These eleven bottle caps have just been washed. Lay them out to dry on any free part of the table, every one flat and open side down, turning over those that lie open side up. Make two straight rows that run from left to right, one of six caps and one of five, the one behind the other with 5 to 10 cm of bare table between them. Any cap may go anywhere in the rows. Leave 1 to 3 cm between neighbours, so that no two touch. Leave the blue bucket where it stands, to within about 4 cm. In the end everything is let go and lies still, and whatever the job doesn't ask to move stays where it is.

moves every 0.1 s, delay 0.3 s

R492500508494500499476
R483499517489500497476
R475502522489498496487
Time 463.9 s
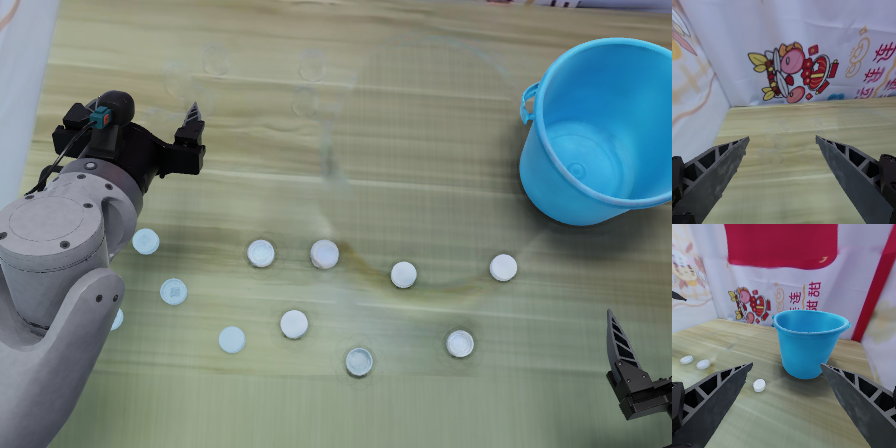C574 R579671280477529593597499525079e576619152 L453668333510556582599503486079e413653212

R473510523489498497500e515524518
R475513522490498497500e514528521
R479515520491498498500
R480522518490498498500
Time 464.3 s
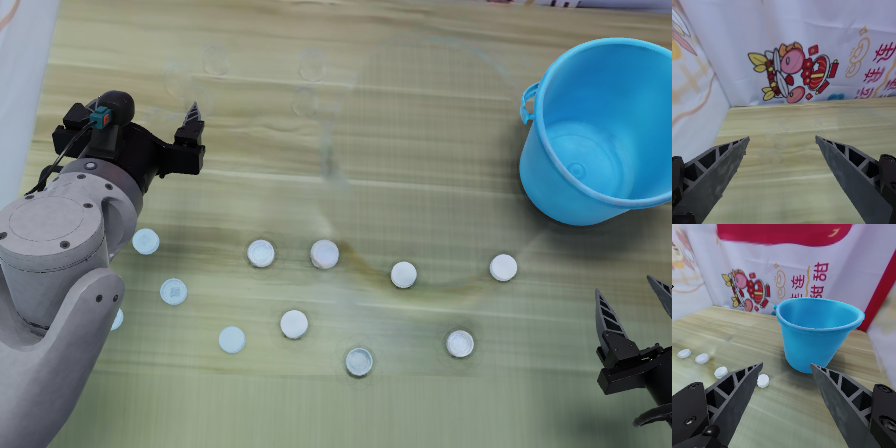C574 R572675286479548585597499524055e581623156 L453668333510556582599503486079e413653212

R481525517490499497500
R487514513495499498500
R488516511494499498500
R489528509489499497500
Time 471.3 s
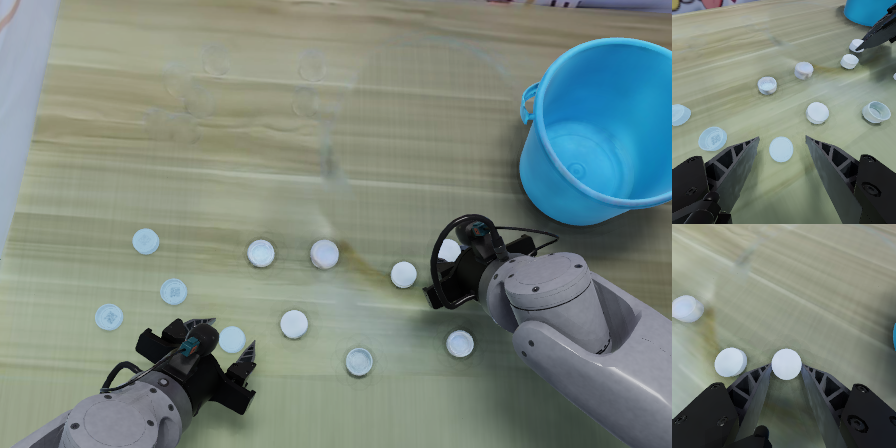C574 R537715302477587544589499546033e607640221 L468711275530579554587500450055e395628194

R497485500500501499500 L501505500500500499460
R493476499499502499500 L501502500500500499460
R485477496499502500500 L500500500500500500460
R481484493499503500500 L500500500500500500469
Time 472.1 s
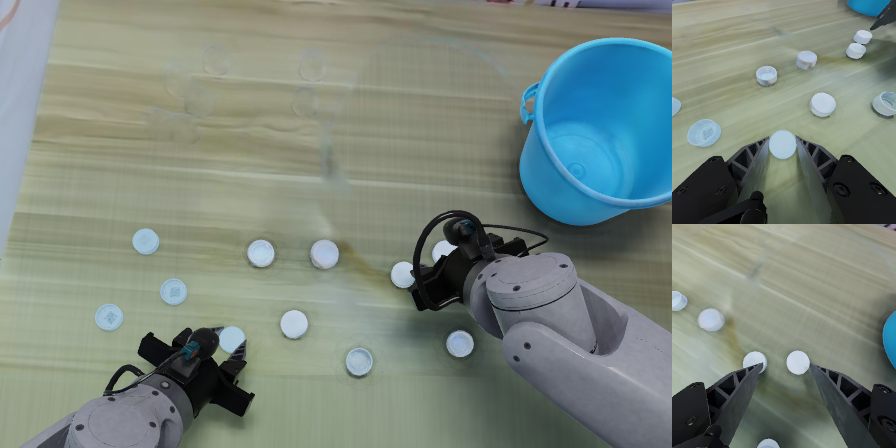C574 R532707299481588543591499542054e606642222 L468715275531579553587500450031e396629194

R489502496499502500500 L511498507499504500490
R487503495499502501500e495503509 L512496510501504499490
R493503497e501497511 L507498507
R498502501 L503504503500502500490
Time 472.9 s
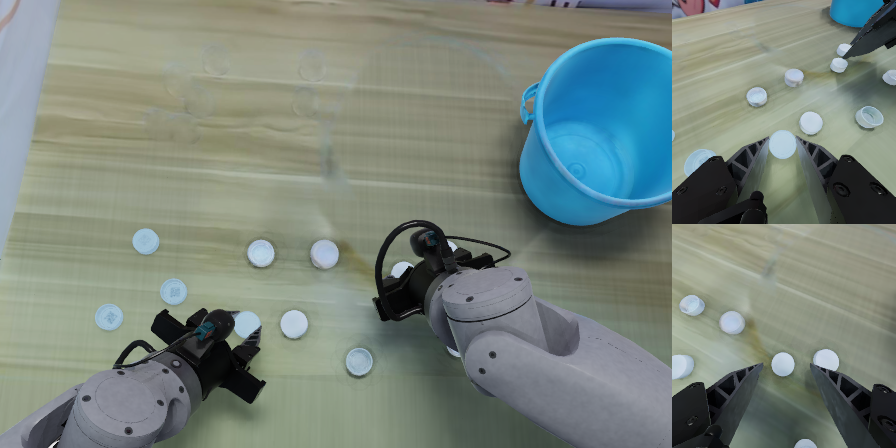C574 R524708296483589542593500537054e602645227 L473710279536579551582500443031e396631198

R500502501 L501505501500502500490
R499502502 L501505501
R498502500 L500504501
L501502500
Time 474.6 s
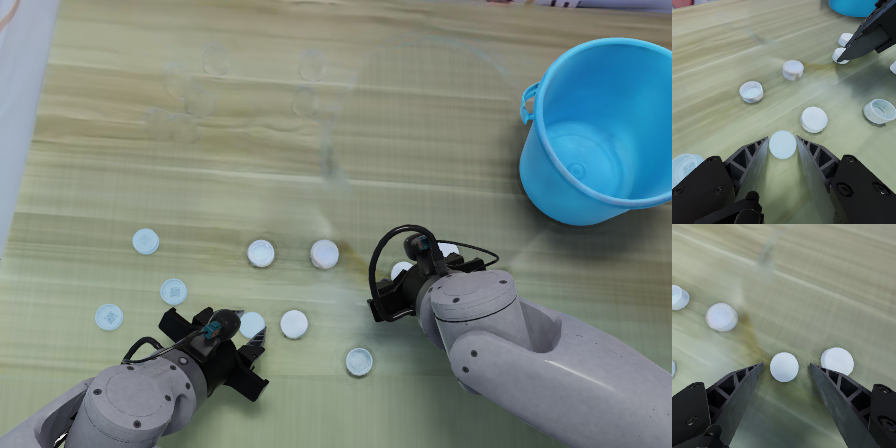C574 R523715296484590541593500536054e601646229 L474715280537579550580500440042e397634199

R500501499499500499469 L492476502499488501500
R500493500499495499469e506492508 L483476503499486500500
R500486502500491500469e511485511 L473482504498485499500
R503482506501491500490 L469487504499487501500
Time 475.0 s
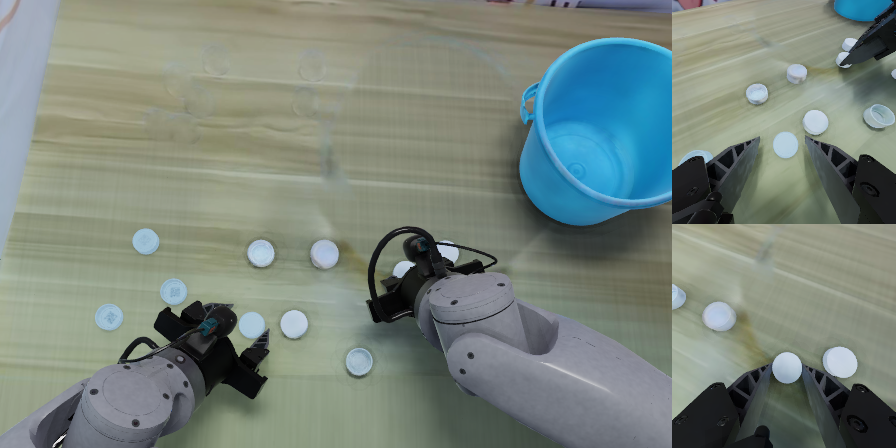C574 R523716296485590541594500535031e601646230 L473711280533579551584500445053e397633197

R505487509501490499490 L467492502499488501500
R504490511501488499490 L465496501498488500500
R505492513501489499490 L461498502498488501500
R505494510500493499490 L472499502499492501500
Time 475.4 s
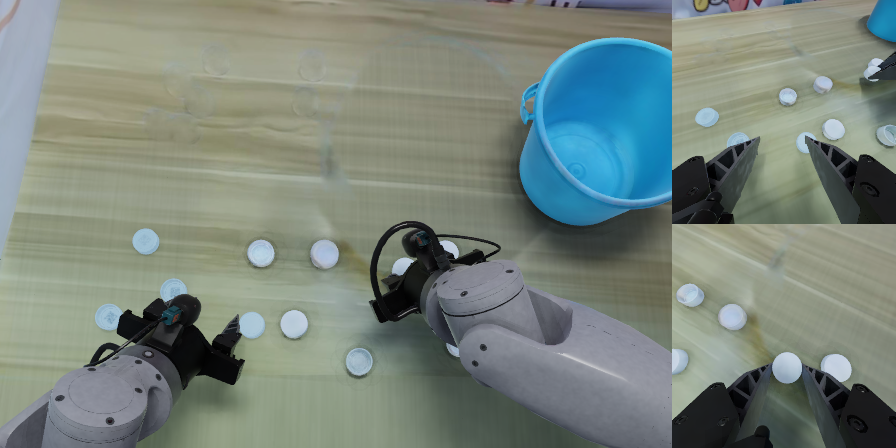C574 R523711296479590539589501546031e603642233 L463704282523580555593499463053e397630191

R505501508500492499490e507483515 L472502500499491501500
R504506507500489499490e507481517 L467504500499489501500
R508506511501490498490 L465505500499489501500
R506504510501493499490 L472504500499491501500
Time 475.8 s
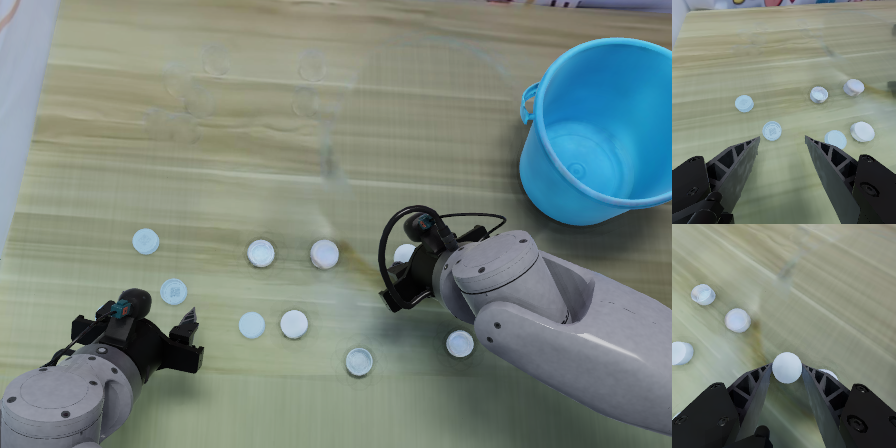C574 R523709300474590535581501558031e606638236 L450703283515581556597499477053e396625187

R504505504500494499490 L479506499499492500500
R503505502500495499490 L483507499499493500500
R503505501500495499490e502491508 L485508499499495501500
R503504501500496500490e502490508 L488506500500496501500
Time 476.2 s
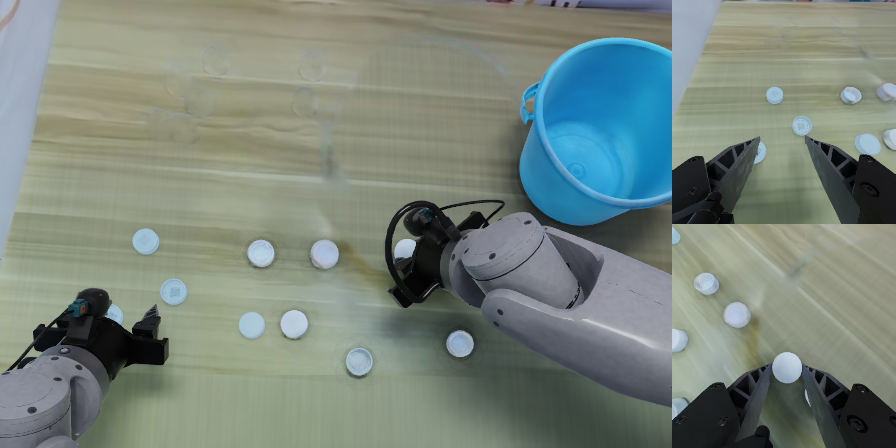C574 R523711302469590532573501569031e607633241 L438705283506582557600499490053e398624183

R504502504501497499490 L490504501500496500500
R503501504 L492503500500497500500
R501501501500498500490 L493503501
R500501500 L493503500500498500500
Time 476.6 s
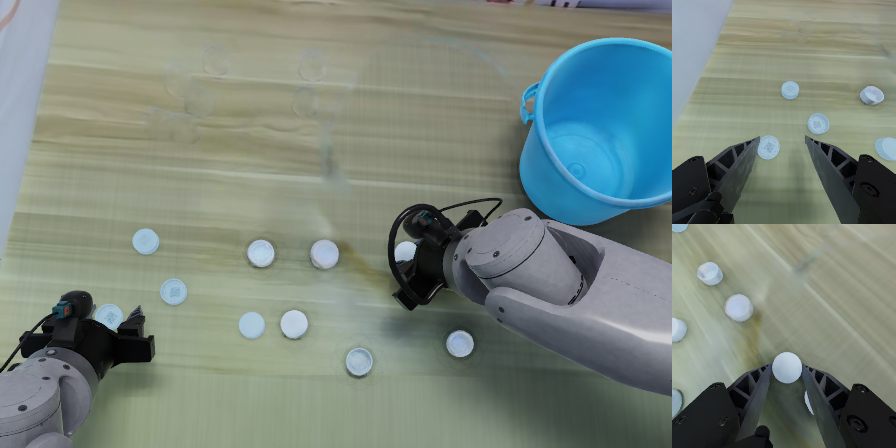C574 R524713302468590529568501573031e608630244 L433708282502583556600500497053e399625181

R501502501500499500490 L493502500499498500500
R501502501500498500490e501493506 L494502500499498500500
R501501501e501492507 L495502500500498500500
R502499503 L497501500
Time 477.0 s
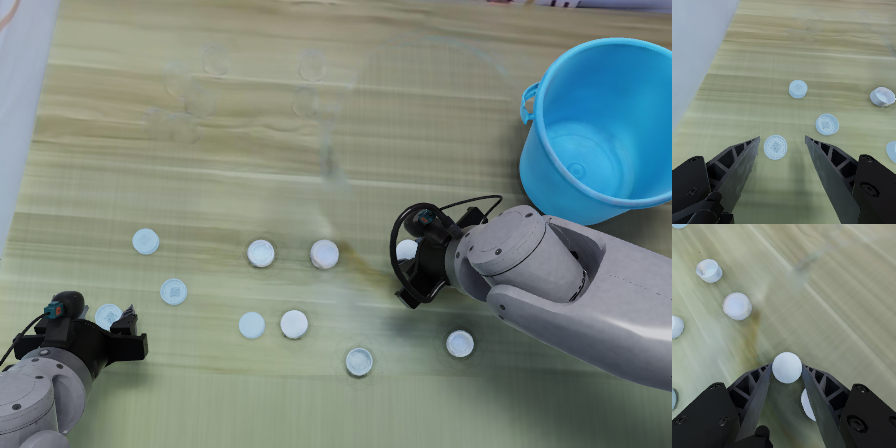C574 R524714303467590529566500575031e608629244 L431709283500583556600500500053e400625181

R502499502
hold
hold
R502502501 L498508500
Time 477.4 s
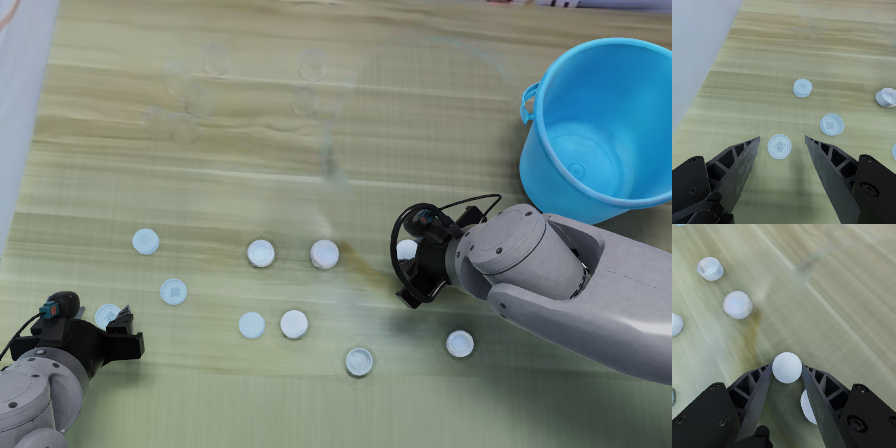C574 R524714303466590528565500576031e608628246 L429710283500583556600499502053e400625181

R502504501 L496516499
R502503501501500499524 L498515499
R500502500500500500524 L500511500
R499498499500500500520 L502505501500500501460
R499496499 L501502500500500500460
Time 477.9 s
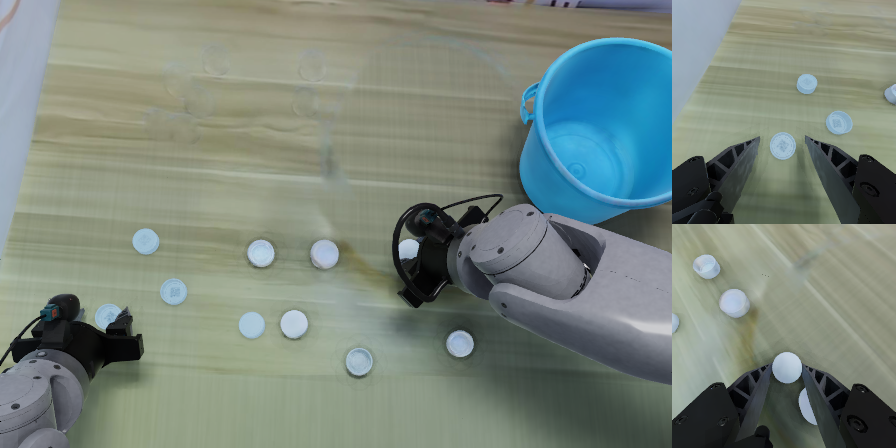C574 R525715303467590528565500576033e608628246 L428713282499583556600499502053e400626181

R497487498501499505500 L501500500500500500460
R496479499503499509500e512486492 L500500500500500500469
R496477499504500512500 L509491500498500494469
R493478496504499514500 L517482500496500488469
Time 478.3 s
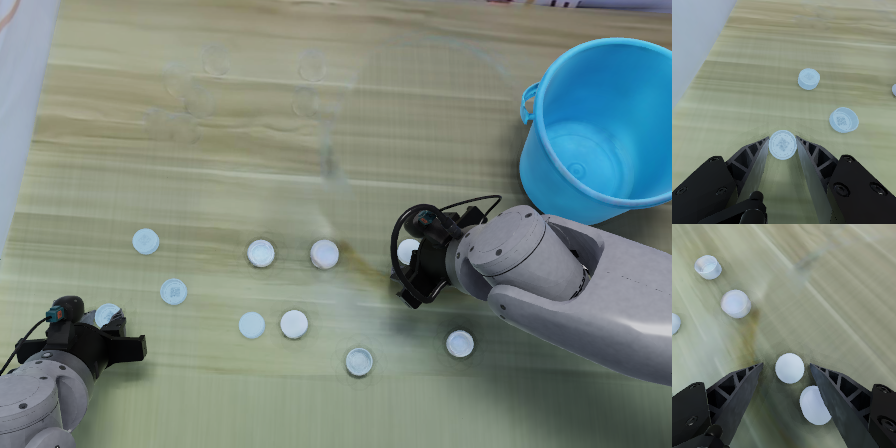C574 R524714303465589528564501576054e608627246 L428715282499583556600500502031e400627182

R494482494504499512500 L524478503497500486490
R495486492503500511500 L529481503497499485490
R495489493503500509500 L527485502497499487490
R496489493503499509500 L528484504498500488490
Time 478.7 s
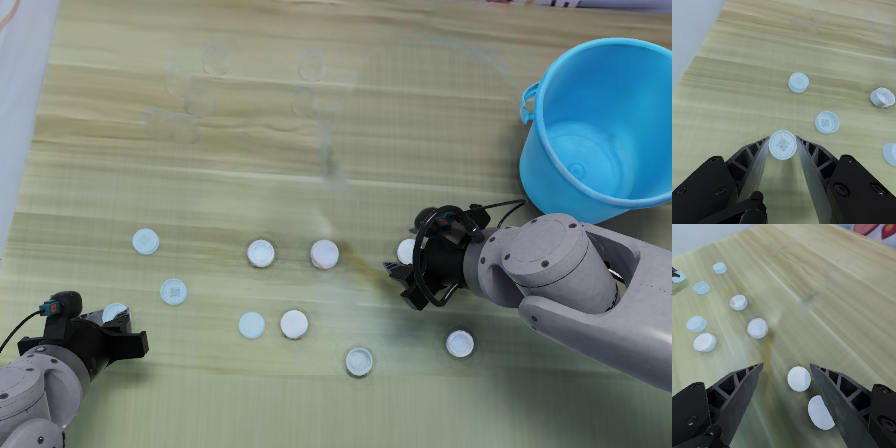C574 R520705302449579533562508578054e613622241 L433711282508585553599489503031e400627181

R494486492503499510500 L532484504497500486490
R496489493502500509500 L529486504498500488490
R496489492502499509500 L528486504498499488490
R496487491503499510500 L533485502496499486490
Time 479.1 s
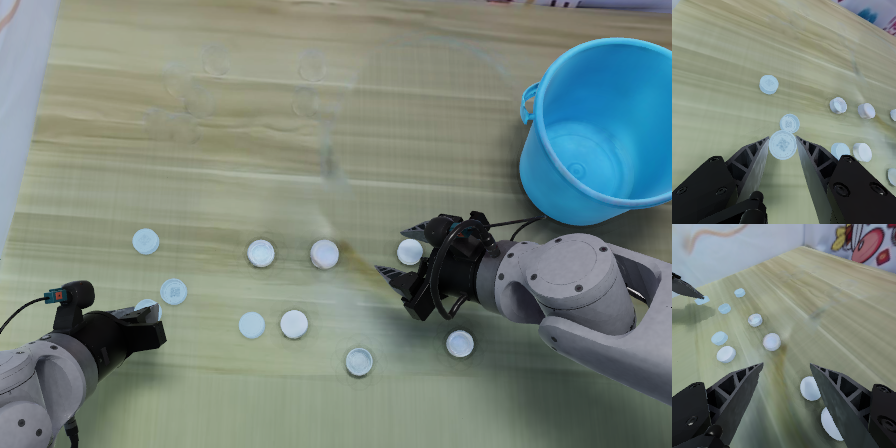C574 R517699300437569536560513579054e616620237 L445706282524584548595469505031e402629181

R497489491502499509500 L529486504497500488490e497505511
R497490490502499509500 L529485505498500488490e494502513
R497487490503500510500 L531485503496500487490
R498490490502500509500 L528486503497500488490
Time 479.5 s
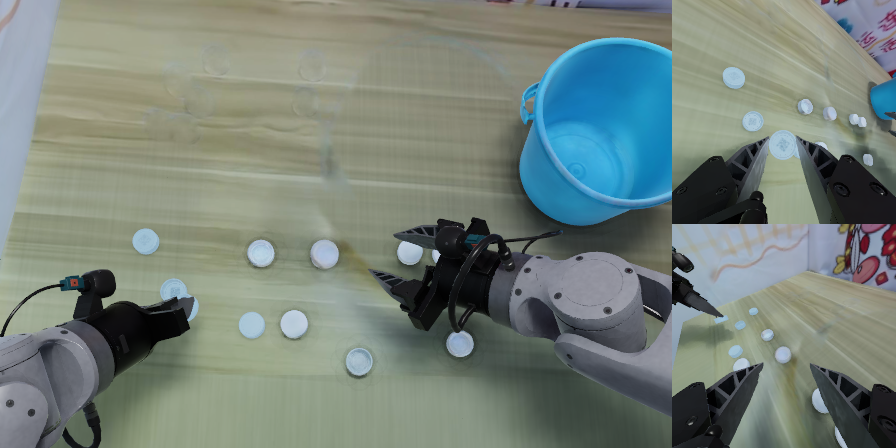C574 R514693297427557538557519580054e617618234 L457700283539580545587452509031e404633183

R498490490502499509500 L528484504498500487490
R498488490503499510500 L532483503496500485490e498506512
R499490491502499509500 L527485503497500488490e496504513
R499490490502499510500 L525485503497500488490
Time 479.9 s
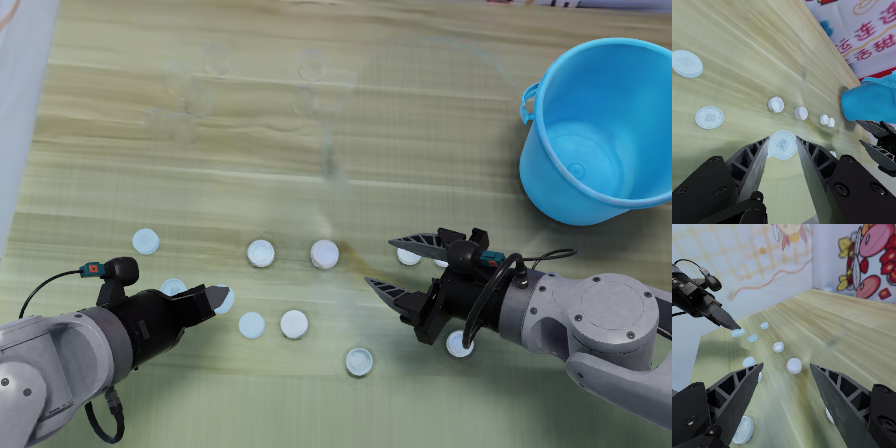C574 R512687294419544539553523582054e619617231 L469694284553574541577438512031e403636187

R498487491503499512500 L530482503496500484490
R500493492501500508500 L521487503497500488490
R499493494502500509500e499507494 L520487503497500488490
R497488492504499513500e498510494 L526482502495499483490e502507509
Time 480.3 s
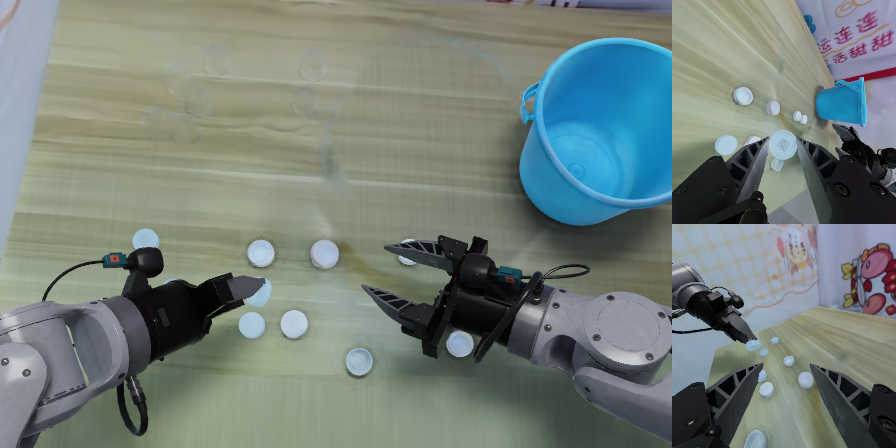C574 R511681290413529540547527584054e619617229 L481688285567564538563424517031e404638190

R496489492503499514500 L528480502495499480490e503507508
R496489493503499514500 L525483502495500481490
R495489496504499515500 L522484501495500481490
R494492496503499514500 L520484501495499482490
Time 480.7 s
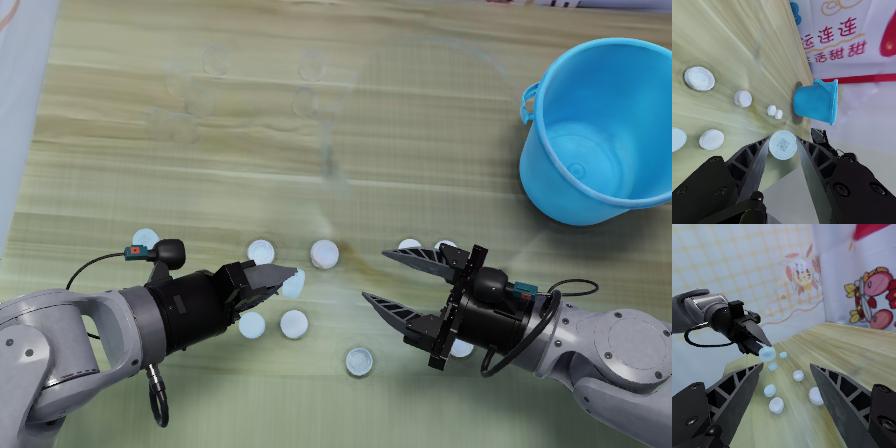C574 R510676287409512540541530586054e618620227 L490681286579549535544413522031e406642193

R495496498502499508500 L512491500497499489490
R495497499502499508500 L510492499497500490490e500502504
R496495500502499509500 L511491499497500488490e499501505
R495496500502500508500 L510493499497500489490
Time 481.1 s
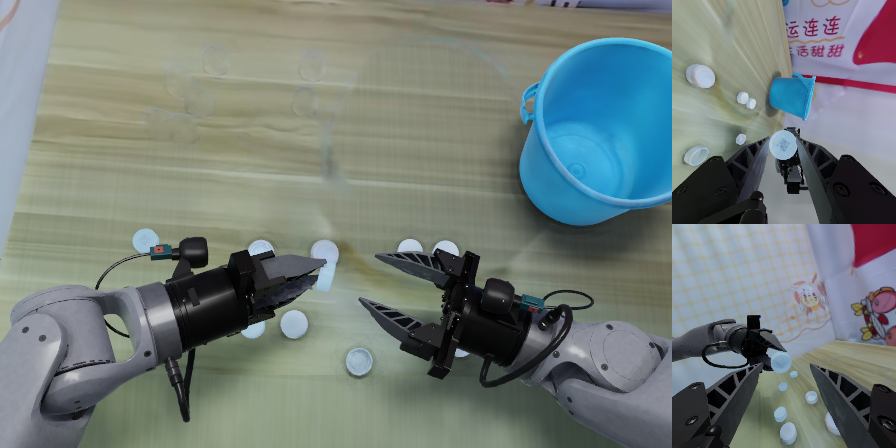C574 R508671286408492538534533588054e616625228 L499675287589531534521407529031e409646194

R496497500502500506500e493513496 L507495499498500493490
R496498500501500505500e494513495 L506495499498500494490
R497499500500500504500 L506495499498500494490
R497499500500500504500 L506496499499500495490e496499505
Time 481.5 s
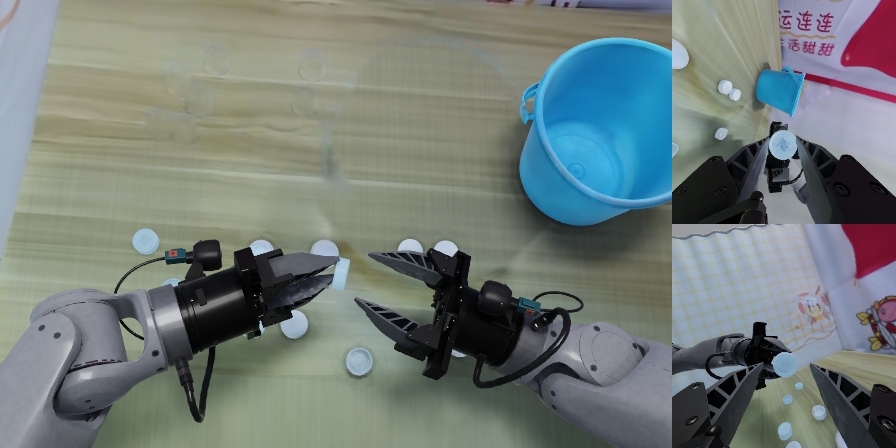C574 R507669286409481537529533590054e613630229 L502671287592518533507406533031e410647195

R498498501501500504500 L505496499499500495490e494497506
R498498500501500504500 L505497498499501496490
R498499501501500504500 L505497499499500496490
R498499501e495510493 L504496499499500496490
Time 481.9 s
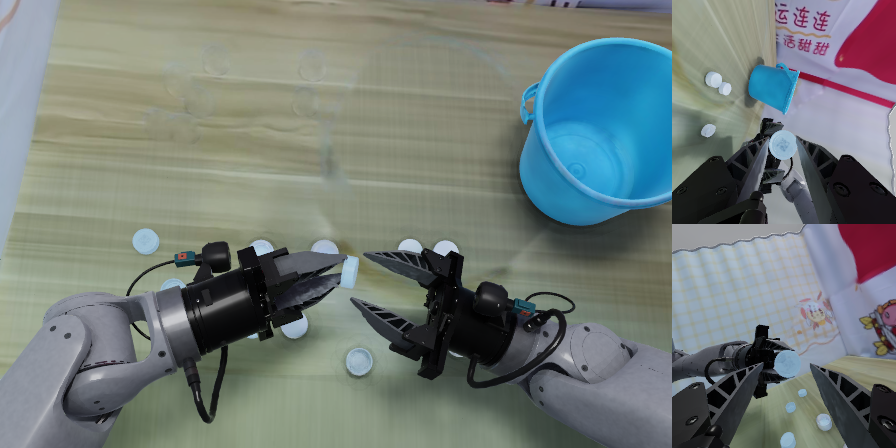C574 R506669286410475536527534590054e611634228 L504669286593512534499406535031e410648196

Re497507492 L502498499
Le496498503
R499501498 Le496497503
hold
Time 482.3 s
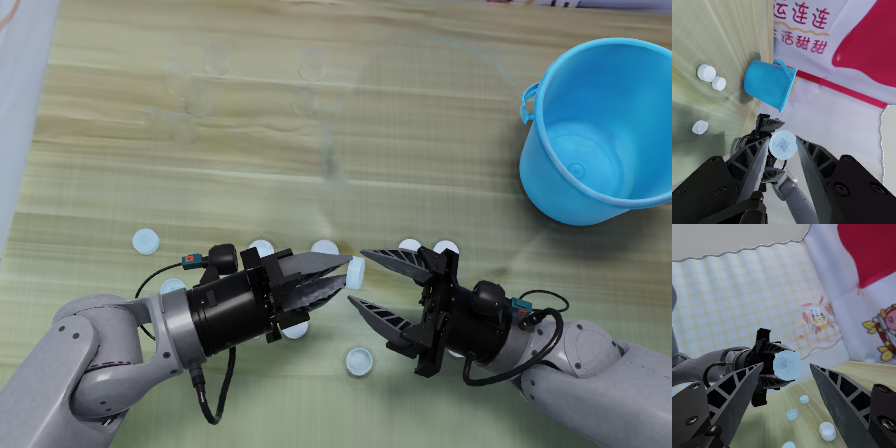C574 R505668286411471536526533591054e609636228 L506669286594508533495407536031e410648197

hold
hold
R499500499500499500460
R499500499500499500460 L500499499
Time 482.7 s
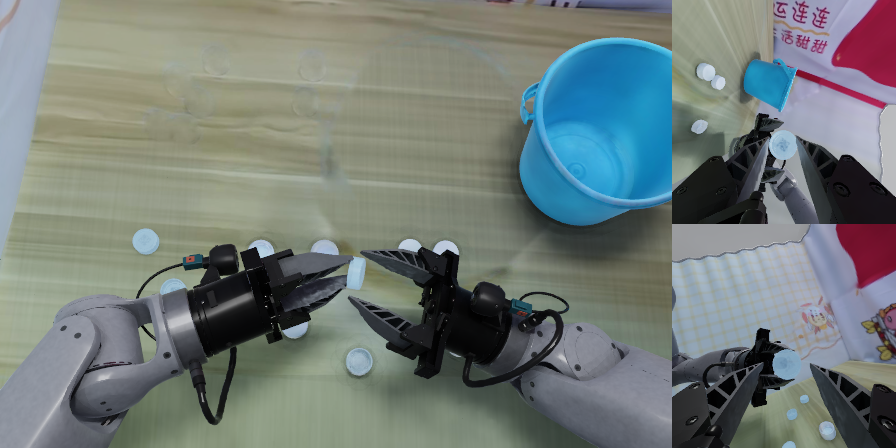C574 R505668286412471536526534591054e609637227 L506669286594507533494407536031e410648197

R500500501500500500460
R499499500500500500469
R499499500500500500469 L500500500500500500524
R499500500500500500469 L500500500500500500524
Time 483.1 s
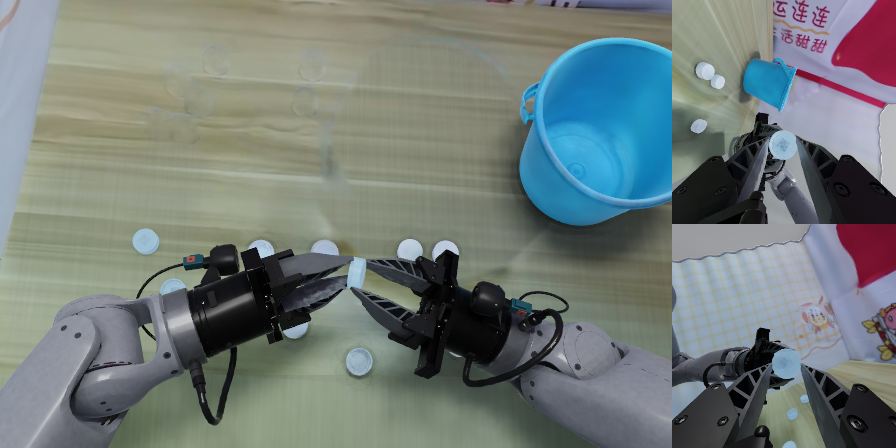C574 R505668286411471536525534591031e609637227 L506668286594507533494407536031e409647197

R504507499498501495490 L494506501501500506520e489491505
R509514499496502490490e509490489 L488511503503500513500e483486505
R511521499494503487490e511487488 L480518502504500518500
R511524501493504485490 L475523503504500519500
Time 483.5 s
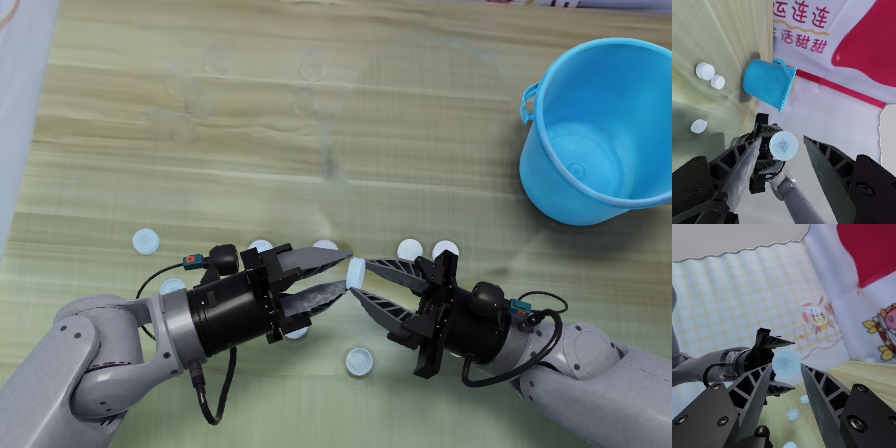C574 R505668286411472536526534590031e610636226 L506669286594508533496407536052e409647197

R506515499496502491490 L484516501502500512500
R507515499497501491490 L484515502502500512500
R507523499494502487490 L478522501503500517500
R506515500496502491490 L483515501503500512500
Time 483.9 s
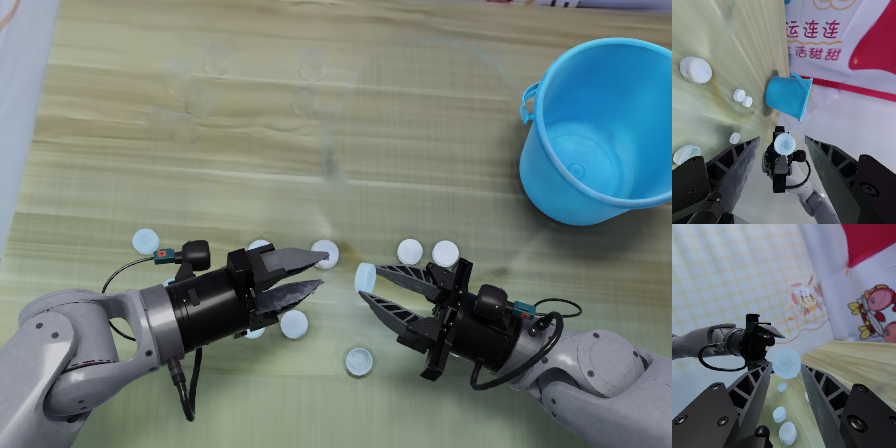C574 R509676286409491541536535587031e613632223 L497677288589529535518407532053e402640199

R507513499497502491490 L483515500502500512500
R509521498495503486490 L476521501503499517500
R507514498496502490490 L483514501502500511500
R508512497496502491490 L483513500502500511500
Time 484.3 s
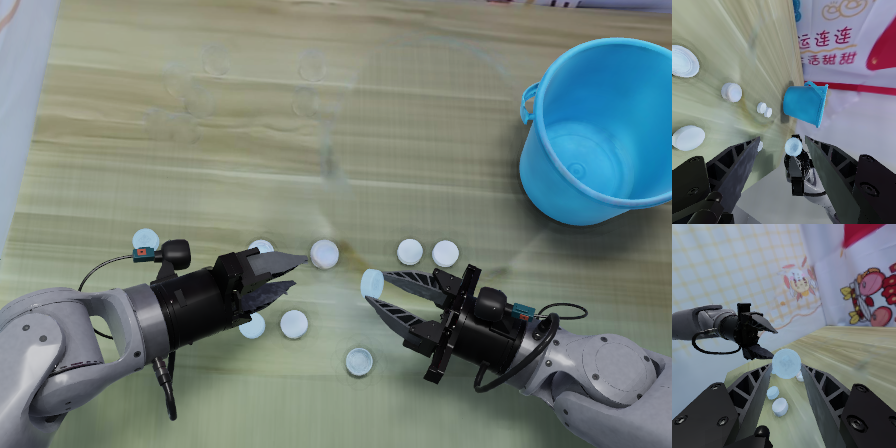C574 R510683286410505544543534584031e615628223 L491683288583542536533410529053e399637199

R511520497494503487490 L475520501503500517500
R509513497496502491490 L482513500502500512500
R509512497497502491490 L482512500502500512500
R513519496495503486490 L473517501503500517500
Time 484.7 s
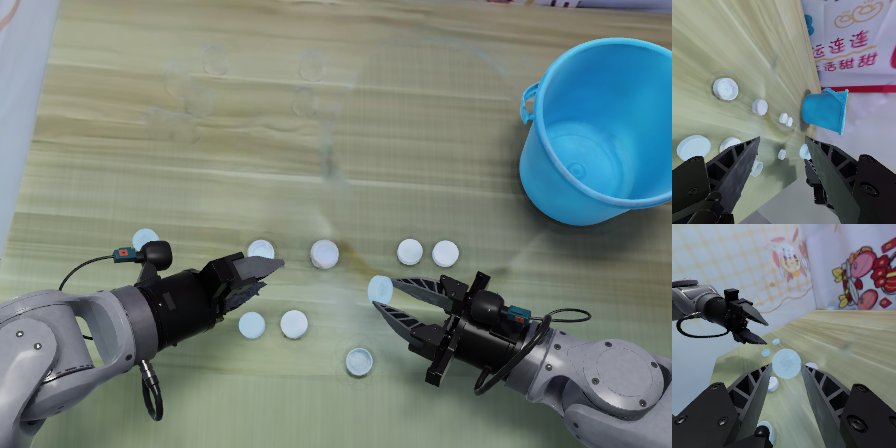C574 R514690285414523546551532580031e617625222 L482690289573557539551418526053e397634199

R509512496496501491490 L482511500502500511500
R508510497496501491490 L483509500502500512500
R512516496495503487490 L476513500504500517500
R512515495494504485490 L474513500504500519500
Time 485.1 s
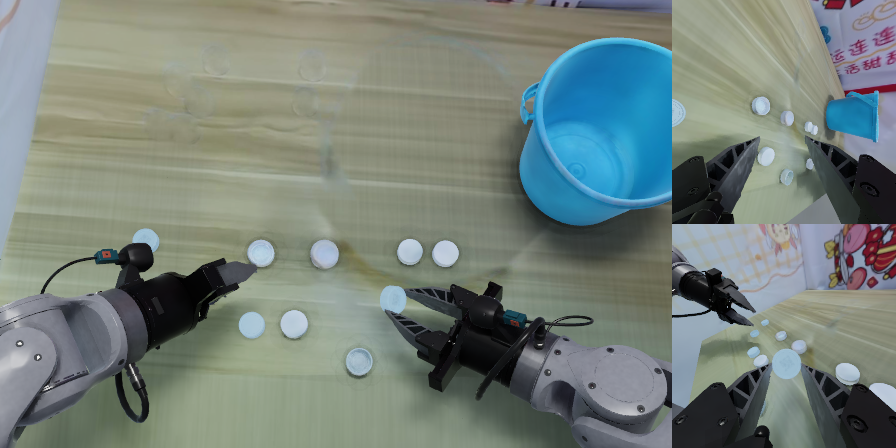C574 R518697283421540546559528576031e619621221 L473696289559569541566429523053e394629199

R511515495493503484490 L475513499503499520500
R509512496494503485490 L479510500503500520500
R509511498495503485490e499505497 L481508500504500519500
R507511498494503485490e497509498 L482507501504500519500e505509501
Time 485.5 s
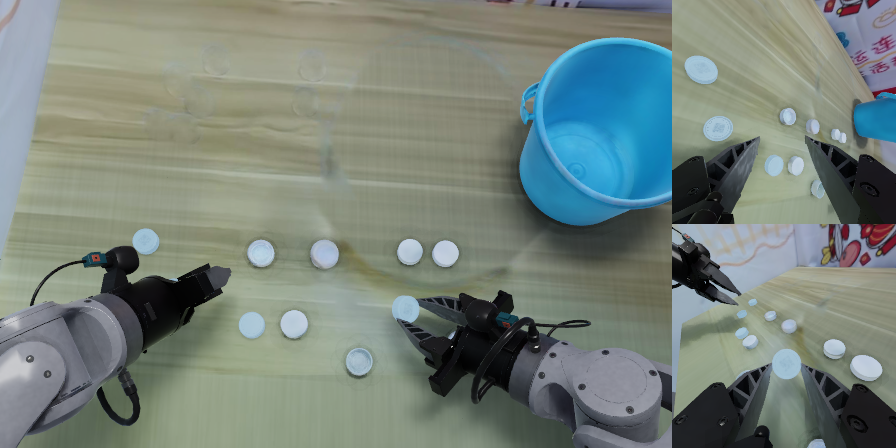C574 R522704282432557546567523571031e619619221 L463701290541579545581446521053e393628200

R504510497494503487490 L485507500503500517500
R500505497496502493490 L494503501502500510500
R500503501497502493490 L495503501502500509500
R502505500497502491490 L493504501503500511500
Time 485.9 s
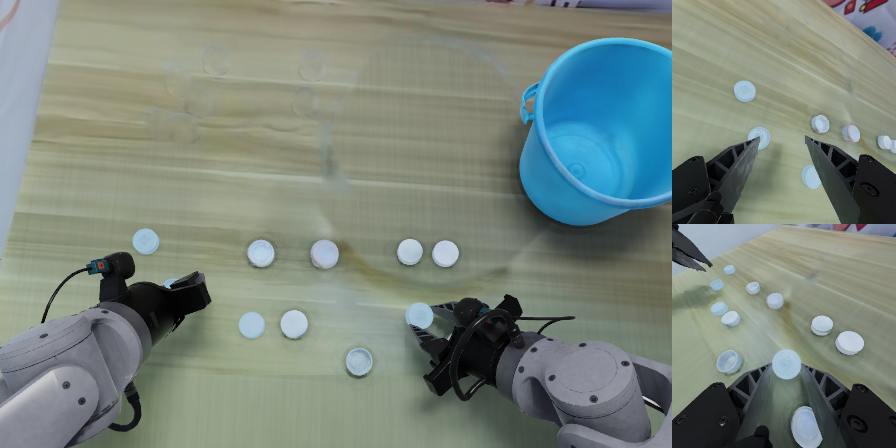C574 R527710280450575542574512566031e619621221 L454705290516585550593471520053e394629201

R498503501498501493490 L494504500502500510500
R498502501498501495490 L497503500501500507500
R499501502498501496490 L498503501501500506500
R499502501498501496490 L498505500501500506500
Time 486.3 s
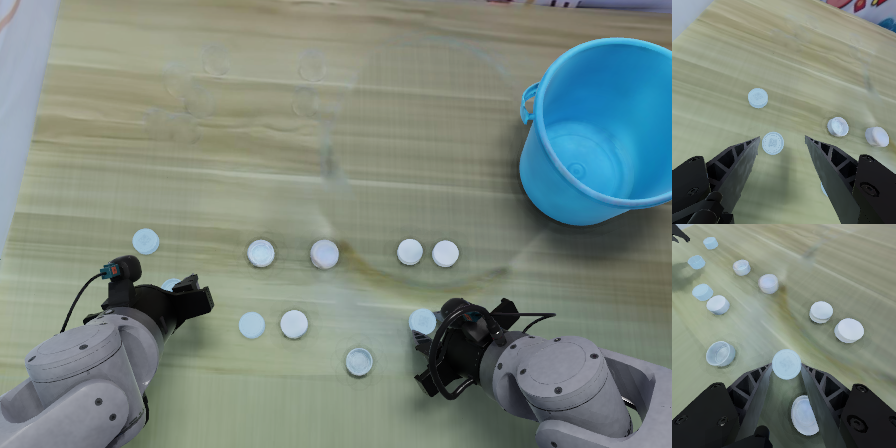C574 R528712279461583539577506564031e617625222 L450707290503585553597485519053e396633201

R499503501499501495490 L498505500501500506500
R499503501499501495490 L497505500501500506500
R499503501498501496490 L497505500501500506500
R499501501 L499503500500500504500
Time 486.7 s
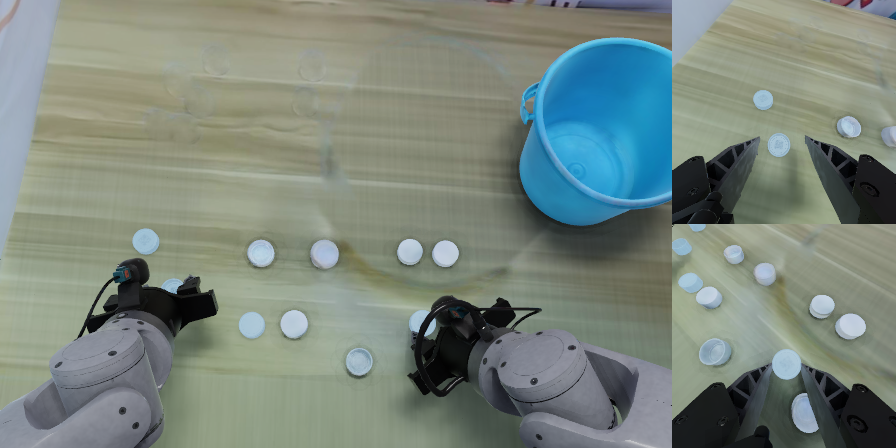C574 R528714279468587537578502562031e615628223 L449708290495584554598494519053e398636202

R499500502
hold
hold
hold
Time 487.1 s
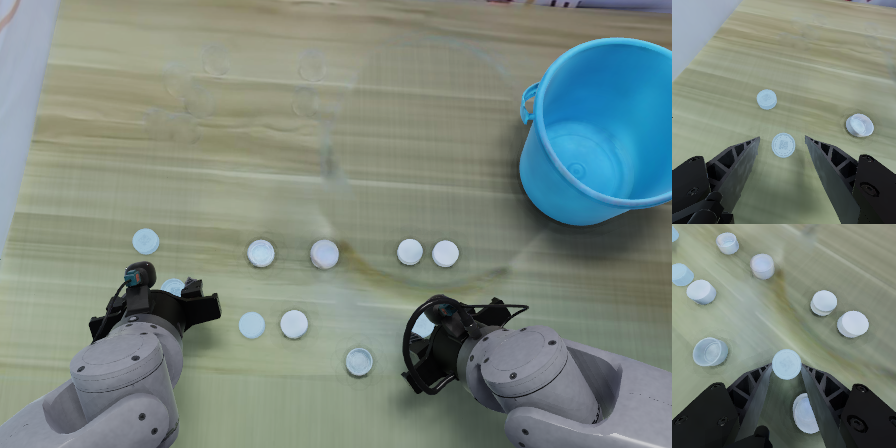C574 R528715279472589536579500562031e613631224 L448709290489583555598500519053e400639202

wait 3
R500501500 L500508500
R500503499 L500516500
R500503499500500500524 L501516500
R500502498500500500524 L500511500
R499499498500500500520 L500505500501500499460
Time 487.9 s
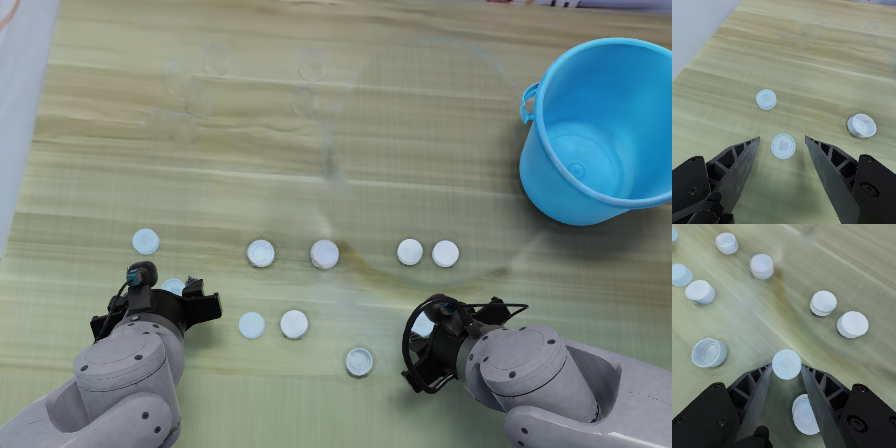C574 R528715279472589536579500561031e613631224 L448712290489583555598501519053e400640202

R499496498 L500502500501500499460
R496487499501499505500 L500501499500500500460
R495480502503498509500 L500500500500500500469
R495479504505498512500 L507491499498500494469
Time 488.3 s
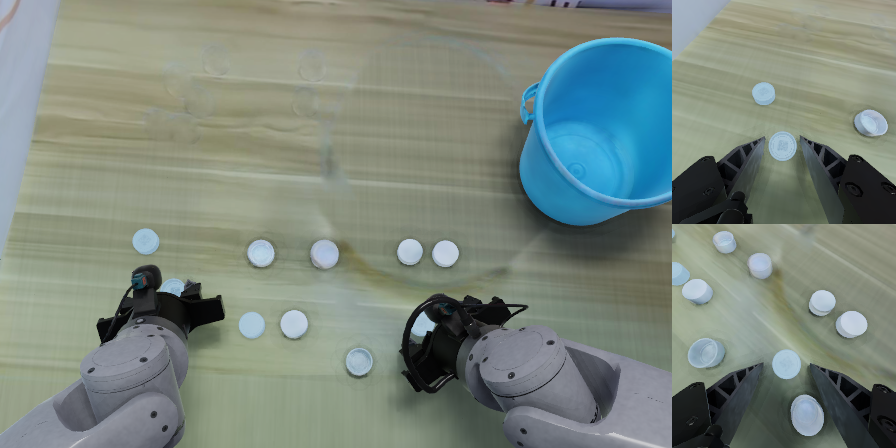C574 R528715279473589536579499561054e614631224 L448715291489583555598500519036e401641202

R493481505506497513500 L513481498497500488469
R493483504506497513500 L521476501498500484490
R492483504506497513500 L527478500498501482490
R497491501503498507500 L518486500499501489490
